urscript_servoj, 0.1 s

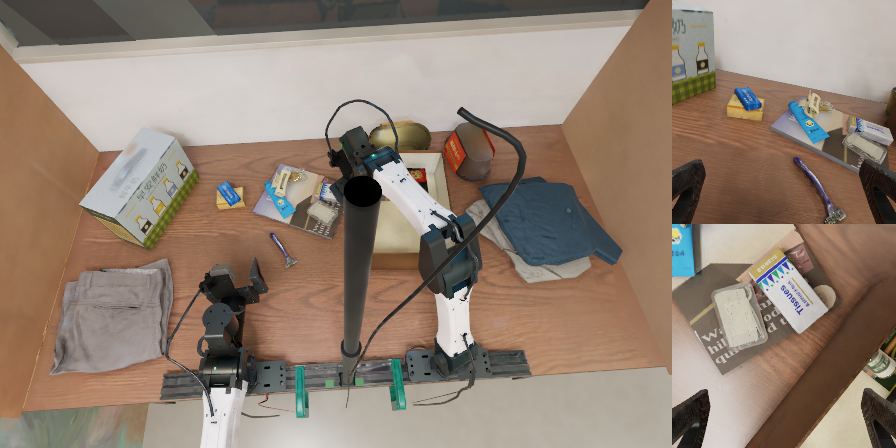R joints 25 118 105 -54 -3 -10, 444 -42 167, 35 19 -92, 56 -83 4, 86. L joints -3 2 0 -7 -3 -12, 239 250 173, 99 1 -16, 4 -98 19, 94. Camera -104 18 1007, 47 -2 -88, -6 -100 -2
servoj([0.4369, 2.0517, 1.8250, -0.9353, -0.0442, -0.1726]) # right
rq_move(22) # right
servoj([-0.0521, 0.0322, 0.0039, -0.1304, -0.0479, -0.2048]) # left
rq_move(0) # left

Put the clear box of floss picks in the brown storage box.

servoj([0.4903, 2.1356, 1.9396, -0.9835, -0.0799, -0.2210]) # right
rq_move(19) # right
